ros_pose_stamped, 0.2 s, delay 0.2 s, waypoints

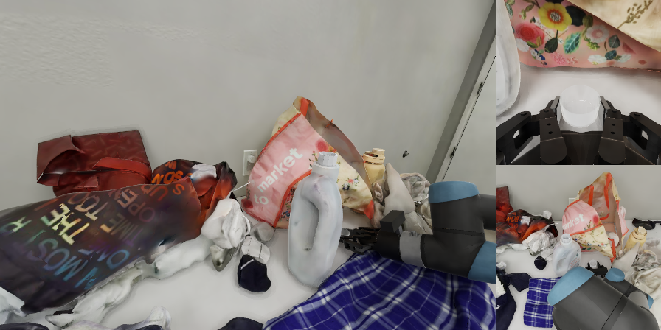R 607 -119 18, 91 10 -41, 11 -99 0, 43. Camera 358 403 404, 80 -50 -32, -51 -86 5
pose: {position: {x: 0.6073, y: -0.1185, z: 0.0177}, orientation: {x: -0.838, y: -0.044, z: -0.543, w: 0.029}}
gripper: {position: 0.0426}

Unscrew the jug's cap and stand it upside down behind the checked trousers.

pose: {position: {x: 0.6066, y: -0.1179, z: 0.0172}, orientation: {x: -0.838, y: -0.042, z: -0.544, w: 0.031}}
gripper: {position: 0.0697}
